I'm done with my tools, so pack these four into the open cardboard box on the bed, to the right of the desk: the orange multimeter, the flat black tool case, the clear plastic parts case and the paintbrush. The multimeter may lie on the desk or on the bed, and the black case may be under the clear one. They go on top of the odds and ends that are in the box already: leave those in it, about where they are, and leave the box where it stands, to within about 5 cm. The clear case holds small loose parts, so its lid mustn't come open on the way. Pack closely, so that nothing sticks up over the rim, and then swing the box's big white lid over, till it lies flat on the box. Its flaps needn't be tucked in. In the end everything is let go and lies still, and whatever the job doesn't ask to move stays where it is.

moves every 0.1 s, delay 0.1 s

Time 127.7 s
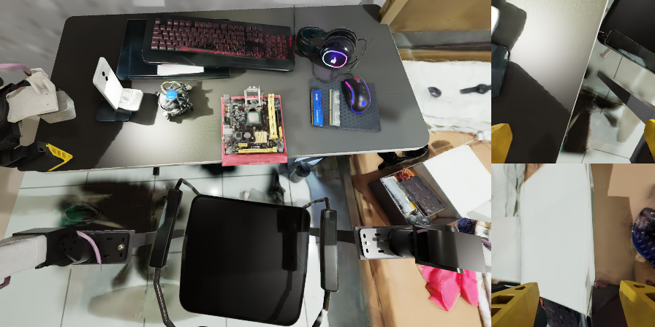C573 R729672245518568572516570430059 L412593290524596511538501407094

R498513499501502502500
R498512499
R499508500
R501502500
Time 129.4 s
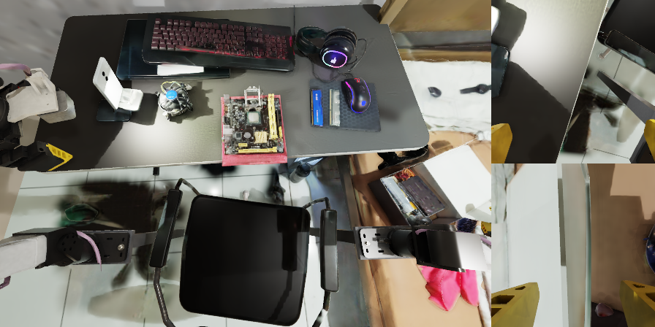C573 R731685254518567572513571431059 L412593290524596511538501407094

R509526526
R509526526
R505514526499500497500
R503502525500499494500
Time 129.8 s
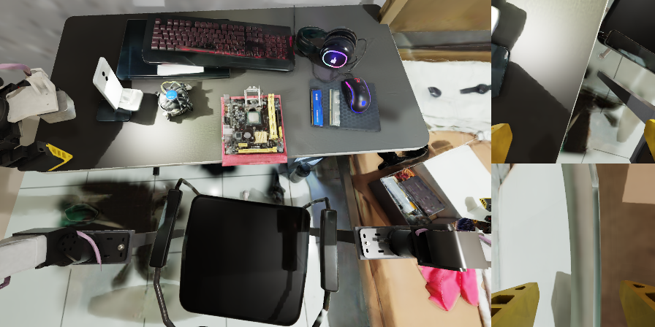C573 R733693264517566573513572432059 L412593290524596511538501407094

R501490516502498490500
R502480508503497486500
R509465503504495482500
R516455502504493477500
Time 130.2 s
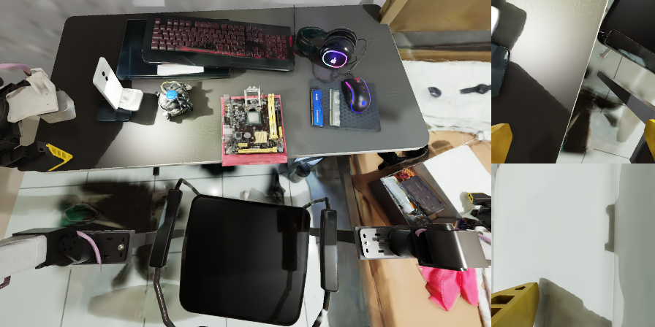C573 R729697269517564575515574434059 L412593290524596511538501407094

R515454500504491476500
R510456498503489476500
R507456499503487476500
R505454501503486476500
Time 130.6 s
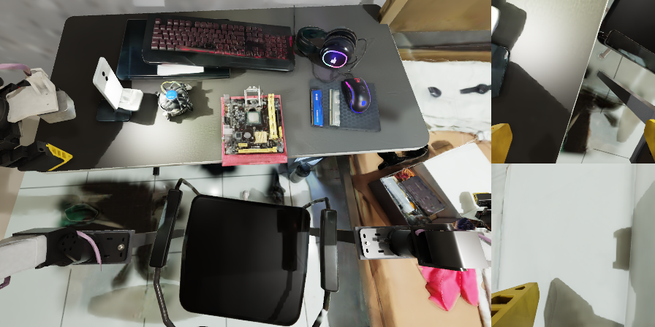C573 R728690268521558578530572438059 L412593290524596511538501407094

R504456501502485476500
R502459501501485476500
R500463500500485477500
R499465500499486477500
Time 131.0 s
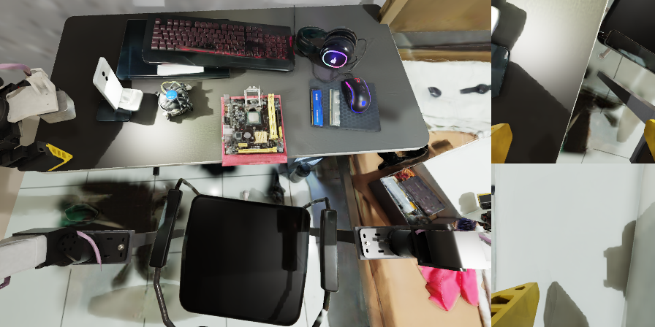C573 R727685268521554581548567443059 L412593290524596511538501407094

R497467499499486478500
R496468499498486478500
R496470499498486478500
R495472498498487478500
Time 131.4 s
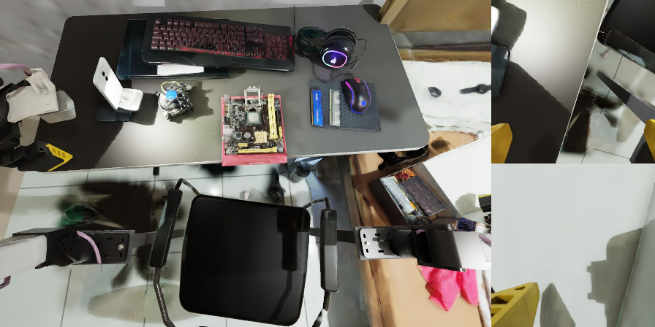C573 R725681266520553582565556448059 L412593290524596511538501407094

R495473498498487479500
R494475498498488479500
R494476498498488479500
R493476498498488479500
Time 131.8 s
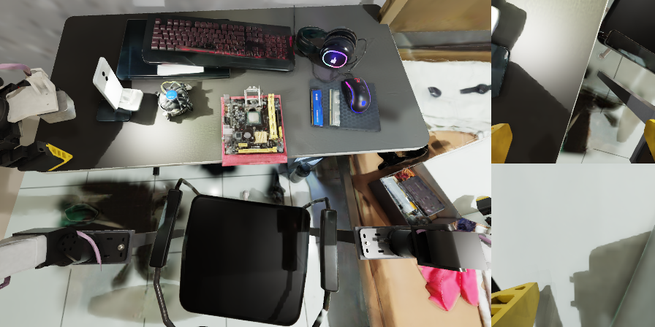C573 R723679265520552583578543454059 L412593290524596511538501407094

R493477498498489479500
R493478498498489479500
R493479498498490478500
R493481498498490478500
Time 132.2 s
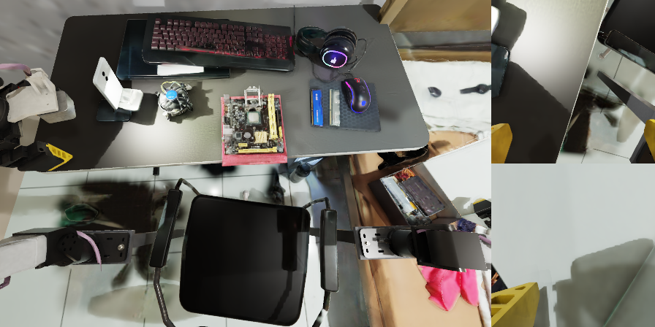C573 R721677263521552583586530459059 L412593290524596511538501407094

R492481498499491478500
R493481498499491478500
R492482498499491479500
R493482498499491479500
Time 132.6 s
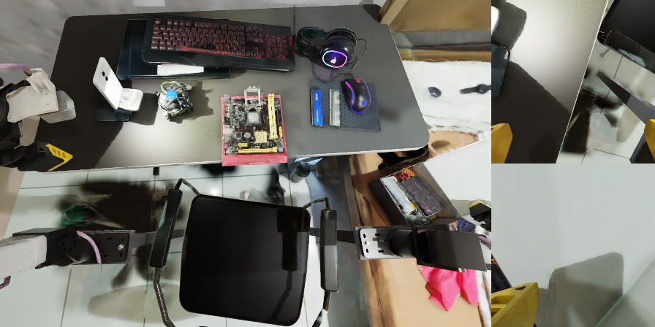C573 R718675261525549583593510466059 L412593290524596511538501407094

R492483498500492478500
R490483499500494478500
R490483499501495479500
R492483499501495480500
